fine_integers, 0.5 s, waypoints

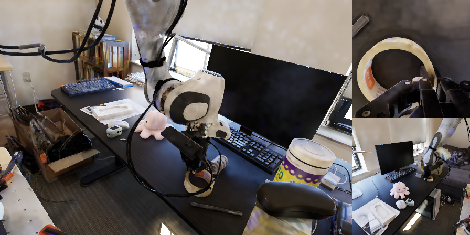R 510 -203 23, 0 0 -100, 17 98 0, 11. Camera 60 -447 474, 72 54 -44, 64 -76 13
50975,-20282,2327,-2733,-31266,-9,1055

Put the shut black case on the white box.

51034,-20618,6577,-3813,-31161,-5,3965
